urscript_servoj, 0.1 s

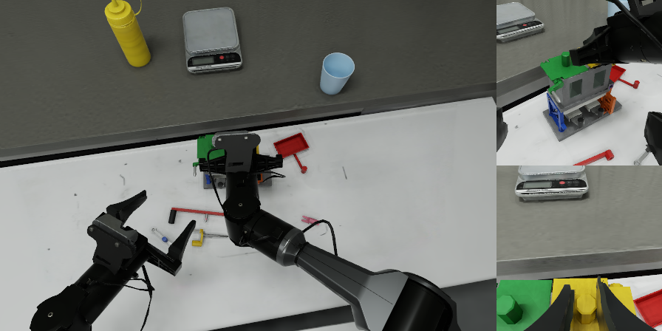R joints 46 115 -89 -71 47 94, 467 -26 183, 87 -8 -49, -9 -100 0, 14. L joints -15 67 -38 -97 25 107, 320 127 237, 73 -58 -37, -63 -78 -1, 98. Camera 161 1 794, 38 -5 -92, -14 -99 0
servoj([0.8056, 2.0116, -1.5519, -1.2359, 0.8223, 1.6347]) # right
rq_move(220) # right
servoj([-0.2541, 1.1779, -0.6565, -1.7009, 0.4359, 1.8670]) # left
rq_move(3) # left

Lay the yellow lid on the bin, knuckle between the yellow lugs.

servoj([0.8041, 2.0285, -1.5555, -1.2415, 0.8206, 1.6373]) # right
rq_move(255) # right
rq_move(0) # left
